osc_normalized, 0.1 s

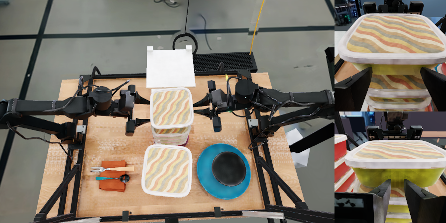R 24 -97 314, 1 96 -29, 100 -1 -1, 17. L 23 69 301, 1 -96 -29, -100 -1 -1, 65. Camera -256 16 968, 38 -2 -92, -4 -100 0

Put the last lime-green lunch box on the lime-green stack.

[-0.015, -0.001, -0.009, 0.000, 0.000, 0.000, 0.58, -0.013, 0.001, -0.012, 0.000, 0.000, 0.000, -0.64]
